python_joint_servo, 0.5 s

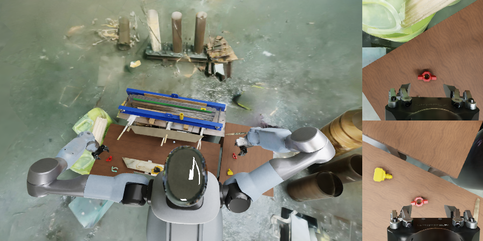R joints -98 -43 24 115 33 -1 -25, 338 -347 542, 6 11 -99, 96 26 9, 63. L joints 63 17 7 -97 -162 31 -37, 278 567 520, 1 0 -100, 75 -67 0, 64. Camera -101 0 1794, 46 3 -88, 4 -100 -2
right.servo_j([-1.706, -0.748, 0.421, 2.004, 0.579, -0.025, -0.440])
right.gripper.move(0.063)
left.servo_j([1.098, 0.305, 0.131, -1.692, -2.829, 0.549, -0.646])
left.gripper.move(0.064)

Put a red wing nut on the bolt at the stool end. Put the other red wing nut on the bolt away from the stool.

right.servo_j([-1.844, -0.846, 0.489, 1.968, 0.520, -0.048, -0.464])
right.gripper.move(0.064)
left.servo_j([1.091, 0.304, 0.136, -1.692, -2.828, 0.549, -0.647])
